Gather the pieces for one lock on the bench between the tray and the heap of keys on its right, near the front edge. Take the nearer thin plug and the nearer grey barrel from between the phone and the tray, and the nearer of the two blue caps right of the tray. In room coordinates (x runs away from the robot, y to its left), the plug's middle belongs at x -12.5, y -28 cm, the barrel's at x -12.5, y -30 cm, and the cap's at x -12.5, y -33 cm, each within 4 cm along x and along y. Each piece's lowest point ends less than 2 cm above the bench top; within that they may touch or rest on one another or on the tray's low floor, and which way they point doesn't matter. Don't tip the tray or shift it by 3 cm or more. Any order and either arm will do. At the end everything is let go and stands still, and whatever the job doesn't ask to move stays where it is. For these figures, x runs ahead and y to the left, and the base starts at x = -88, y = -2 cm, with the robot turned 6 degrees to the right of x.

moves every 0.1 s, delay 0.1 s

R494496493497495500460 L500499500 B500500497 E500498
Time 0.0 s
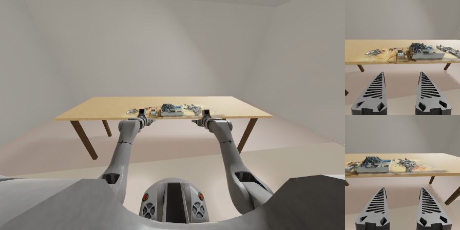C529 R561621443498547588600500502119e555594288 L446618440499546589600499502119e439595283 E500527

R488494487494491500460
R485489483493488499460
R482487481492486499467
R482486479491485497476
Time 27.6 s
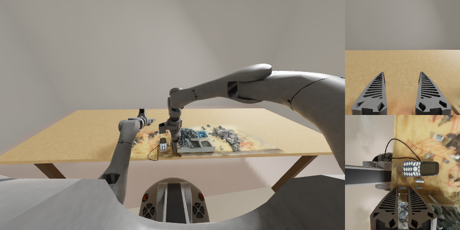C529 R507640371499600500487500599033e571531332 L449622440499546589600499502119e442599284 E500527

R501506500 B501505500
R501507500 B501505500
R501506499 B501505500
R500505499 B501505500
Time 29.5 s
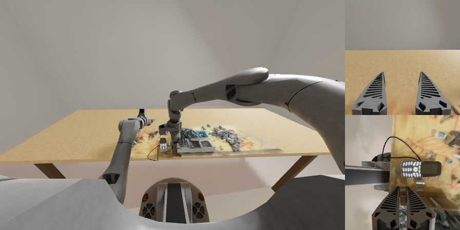C529 R507643372499600500487500599021e571533332 L449622440499546589600499502119e442599284 E500527

R500501499500500500492 B501505500
R500497499 B501505500
R501492499 B501505500
R501484500 B501505500
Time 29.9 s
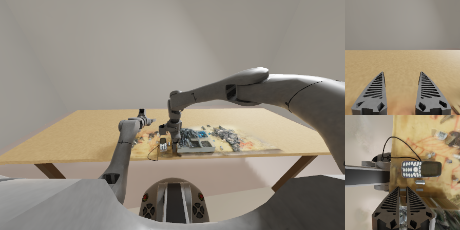C529 R507643371499600500487499599021e571532332 L449622440499546589600499502119e442599284 E500527

R501478500 B501505500
R499473500 B501505500
R500471500 B501505500
R500481501 B501505500
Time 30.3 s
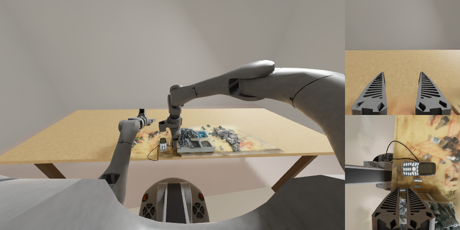C529 R507634371499600500487500599021e572528332 L449622440499546589600499502119e442599284 E500527

R500492501 B501505500
R499497499 B501505500
R499497498 B501505500
R500497499 B501505500
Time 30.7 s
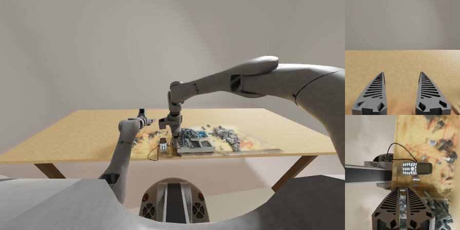C529 R507632372499600501487499599021e572525332 L449622440499546589600499502119e442599284 E500527

R500499499 B501505500
B501505499
B501505500
R503488500 B501505500
R506477501 B501505500
R524479503 B501505500
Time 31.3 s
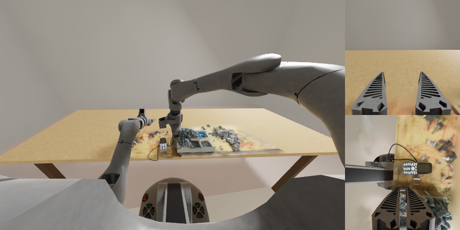C529 R508628371499600500487500599021e576523331 L449622440499546589600499502119e442599284 E500527

R541487503 B501505500
R557495504 B501505500
R563498505 B501505500
R565498505 B501505500
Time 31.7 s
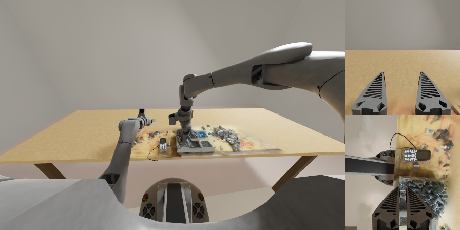C529 R529625372500600500487500599021e590518327 L449622440499546589600499502119e442599284 E500527

R564498505 B501505500
R564498504 B501505500
R564498504e542502472 B501505500
R562498504e537504471 B501505500
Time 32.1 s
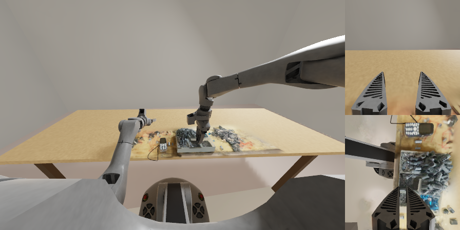C529 R555624375500600500487500599021e608516318 L449622440499546589600499502119e442599284 E500527

R562500502 B501505500
R556499503 B501505500
R552498505500500500490 B501505499
R542509503 B501505500
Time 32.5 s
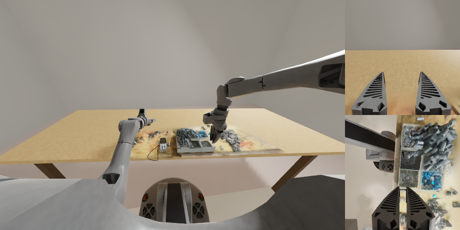C529 R578625376500600500487500599021e620518308 L449622440499546589600499502119e442599284 E500527

R533519503 B501505500
R518530501 B501505500
R507537499 B501505500
R502535497 B501505500
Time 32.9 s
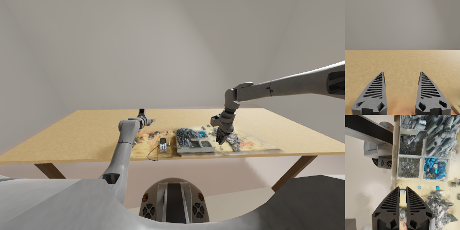C529 R586634378499600501488499599021e623522306 L449622440499546589600499502119e442599284 E500527

R501530497 B501505500
R501522498 B501505500
R500516498 B501505500
R500508499500499500514 B501505500
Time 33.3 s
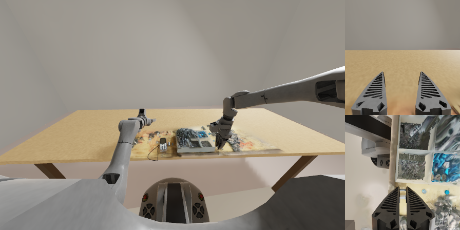C529 R587642377500600500488500599021e622525307 L449622440499546589600499502119e442599284 E500527

R500504499500499500512 B501505500
R500502500500499500509 B501505500
R500502500e499496501 B501505500
R500502500e499496501 B501505500
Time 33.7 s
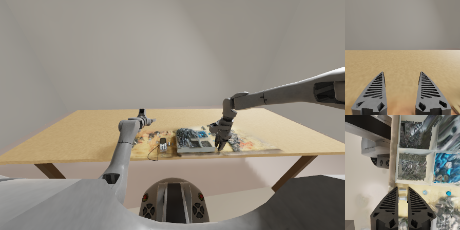C529 R587643377500600500487500599032e622526307 L449622440499546589600499502119e442599284 E500527

B501505500
B501505499
B501505500
R500490501500500500492 B501505500
R500480502500500500492 B501505500
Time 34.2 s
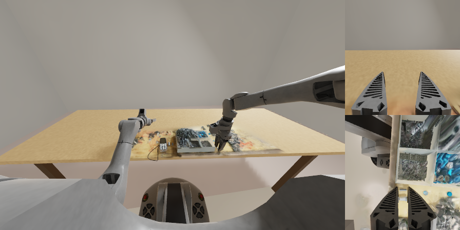C529 R587642377500600500487500599029e621524308 L449622440499546589600499502119e442599284 E500527

R501481514500500500495 B501505500
R502486525 B501505500
R501494533 B501505500
R501501534 B501505500
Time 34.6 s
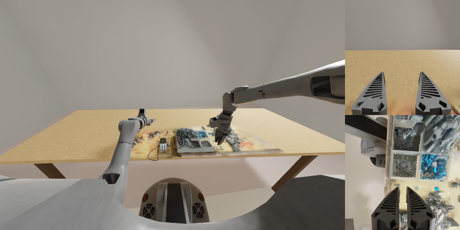C529 R587635387500600501487499599024e617524311 L449622440499546589600499502119e442599284 E500527

R501507528 B501505500
R500511522 B501505500
R499513511 B501505500
R498514503 B501505500
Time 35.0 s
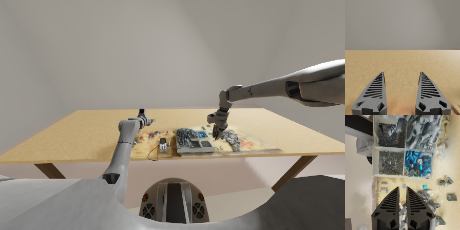C529 R588638397500600501487499599024e611528317 L449622440499546589600499502119e442599284 E500527

R498509500 B501505500
R498504500e499497501 B501505500
R498502500e500495500 B501505500
R500499502 B501505500
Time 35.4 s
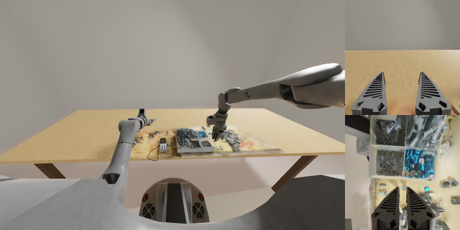C529 R587640396500600500487500599024e609529318 L449622440499546589600499502119e442599284 E500527

B501505500
B501505500
B501505500
B501505500
B501505500
B501505499
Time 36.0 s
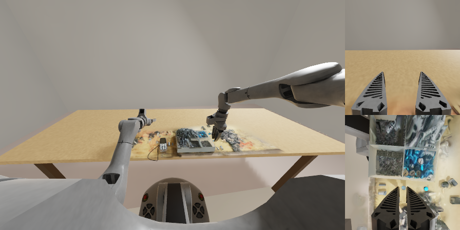C529 R587640397500600500487500599024e609529319 L449622440499546589600499502119e442599284 E500527

R500503501 B501505500
R500506502 B501505500
R500506500 B501505500
R499507498 B501505500
R499507499501500500500 B501505500
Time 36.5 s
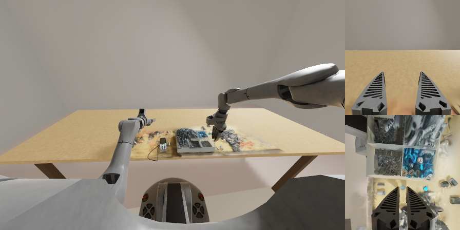C529 R588641397500600500487500599024e608529319 L449622440499546589600499502119e442599284 E500527

R499507499 B501505500
R501506497 B501505500
R502505498 B501505500
R502505498e497497502 B501505500
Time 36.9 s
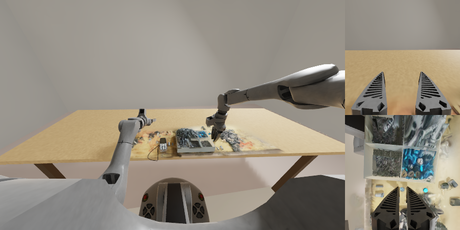C529 R587643398499600502486498599024e609529319 L449622440499546589600499502119e442599284 E500527

R502504498e497496502 B501505500
R501502500 B501505500
R501503499 B501505500
R501504499 B501505500
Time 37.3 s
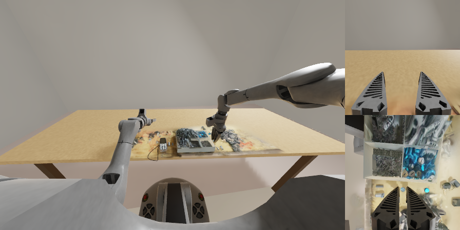C529 R587643397500600501487499599024e608529319 L449622440499546589600499502119e442599284 E500527

R501503499 B501505500
R501503499 B501505500
R501503499 B501505500
R501503499 B501505500
R501503499 B501505499
R501503499 B501505500
R501503499 B501505500
R501503499 B501505500
R501503499500500500484 B501505500
R501503499500500500484 B501505500
R500503499499500500494 B501505500
R500503498499500500495 B501505500
R500503498499500500495 B501505500
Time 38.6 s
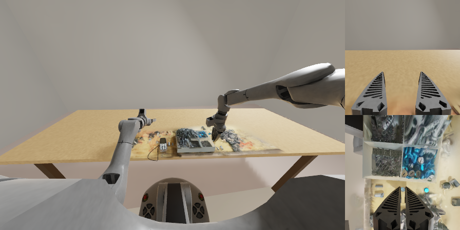C529 R587644398500600501487499599013e608529319 L449622440499546589600499502119e442599284 E500527

R500503498500500500495 B501505500
R500498498 B501505500
R500493498 B501505500
R501485499 B501505500
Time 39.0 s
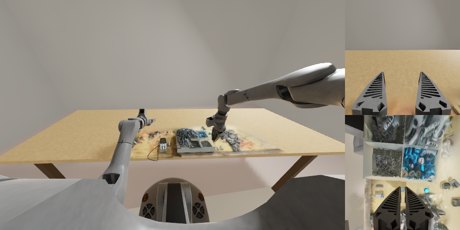C529 R587643397499600501486498599013e608528319 L449622440499546589600499502119e442599284 E500527

R502479500 B501505500
R502485500 B501505500
R502494500 B501505500
R502500499 B501505500
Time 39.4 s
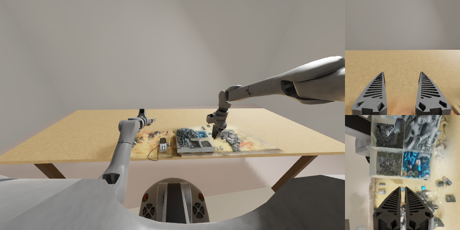C529 R587637398499600502486498599013e610525318 L449622440499546589600499502119e442599284 E500527

R502500499 B501505500
R502500499 B501505500
R502500499 B501505500
B501505500
R507499490 B501505500
R514498481 B501505500
R520497474 B501505500
R523496469500500500490 B501505500
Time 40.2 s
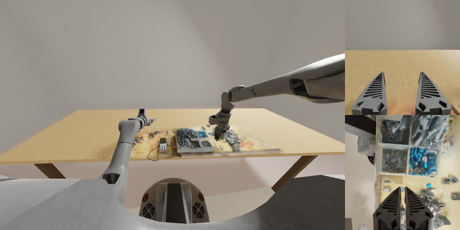C529 R593638390500600500486500599013e615523313 L449622440499546589600499502119e442599284 E500527

R521498471 B501505500
R518499477 B501505500
R511507486 B501505500
R505514494500500500504 B501505500
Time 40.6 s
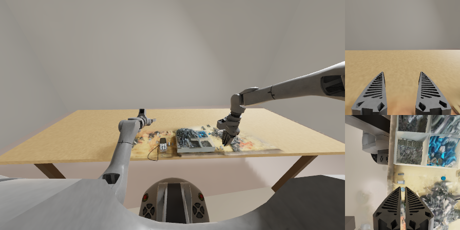C529 R600638380500600500487500599013e623521305 L449622440499546589600499502119e442599284 E500527

R502514497 B501505500
R501513498500500500490 B501505500
R500507500500499500514 B501505500
R501503499500499500512 B501505500
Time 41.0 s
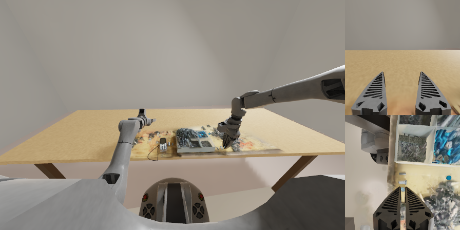C529 R601643379500600500487500599015e623522305 L449622440499546589600499502119e442599284 E500527

R500502500500499500510 B501505500
B501505500
B501505500
B501505500
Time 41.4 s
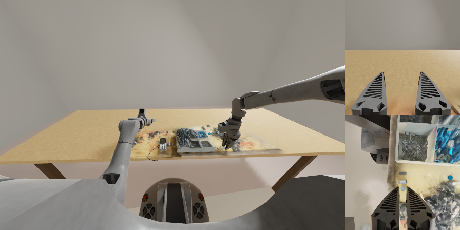C529 R601643379500600500487500599024e623522305 L449622440499546589600499502119e442599284 E500527

R499489501 B501505500
R500477501 B501505500
R500463499 B501505500
R501456497 B501505500
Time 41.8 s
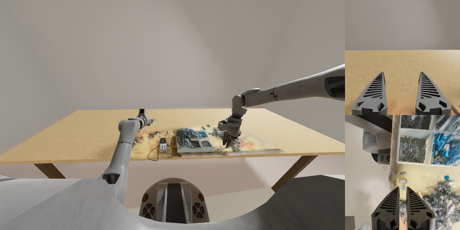C529 R601635378500600499486501599024e624519303 L449622440499546589600499502119e442599284 E500527

R501458495 B501505500
R502463492 B501505500
R501471492 B501505500
R501476495 B501505500
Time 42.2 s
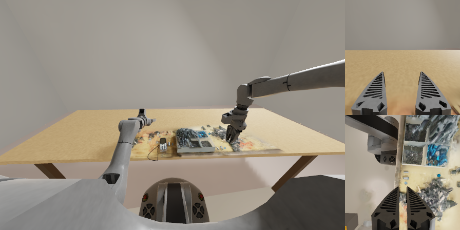C529 R601623375500600499486501599024e627514299 L449622440499546589600499502119e442599284 E500527

R501487497e500487496 B501505500
R501495500e498490500 B501505500
R498495504 B501505500
R498497502 B501505500
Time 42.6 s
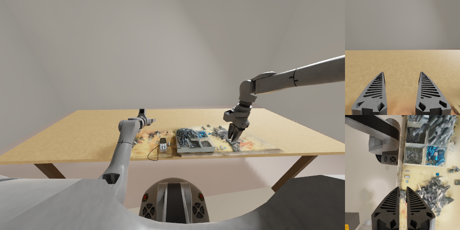C529 R602618374501600500486501599024e627510296 L449622440499546589600499502119e442599284 E500527

R498498501 B501505500
R498499501 B501505500
B501505500
B501505500
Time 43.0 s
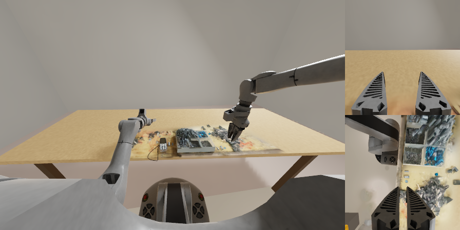C529 R602618374500600500486500599024e627510296 L449622440499546589600499502119e442599284 E500527

B501505500
B501505500
B501505500
B501505500
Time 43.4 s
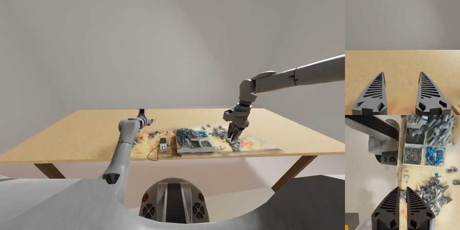C529 R602618374500600500486500599024e627510296 L449622440499546589600499502119e442599284 E500527

B501505500
B501505500
B501505500
B501505500
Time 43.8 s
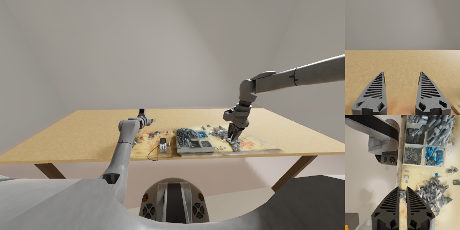C529 R602618374500600500486500599024e627510296 L449622440499546589600499502119e442599284 E500527

B501505500
B501505500
B501505500
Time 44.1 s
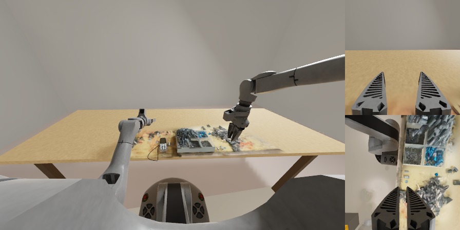C529 R602618374500600500486500599024e627510296 L449622440499546589600499502119e442599284 E500527

done
